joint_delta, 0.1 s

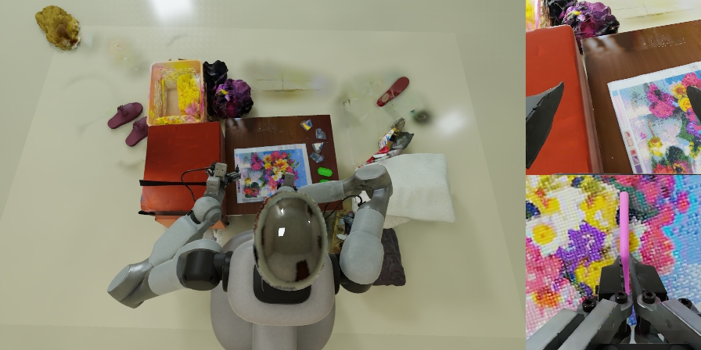R joints 6 66 -88 100 125 24 67, 408 -68 13, 46 -9 -88, -19 -98 0, 6. L joints 81 -39 -19 -138 -59 32 -40, 426 214 265, 82 -10 -56, -15 -99 -4, 92. Camera -1 49 1401, 31 1 -95, 3 -100 0

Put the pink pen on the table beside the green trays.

R527486507542508497526494
